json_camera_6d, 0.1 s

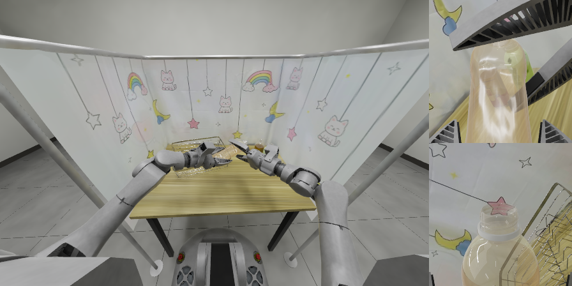R 110 32 668, -61 -30 73, 40 69 61, 118. L 63 66 670, 74 -2 67, 45 75 -48, 74. Base. Camera 650, -1 -84 -54
{"right": {"position": [0.110, 0.032, 0.668], "rotation": [0.684, -0.663, 0.304, 0.396, 0.687, 0.609], "gripper": 0.118}, "left": {"position": [0.063, 0.066, 0.670], "rotation": [0.495, -0.657, -0.568, 0.448, 0.754, -0.481], "gripper": 0.074}, "base": [0.000, 0.000, 0.000]}

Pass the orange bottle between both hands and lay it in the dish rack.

{"right": {"position": [0.118, 0.033, 0.658], "rotation": [0.688, -0.659, 0.303, 0.390, 0.688, 0.612], "gripper": 0.120}, "left": {"position": [0.063, 0.066, 0.670], "rotation": [0.496, -0.657, -0.567, 0.449, 0.753, -0.481], "gripper": 0.069}, "base": [0.000, 0.000, 0.000]}
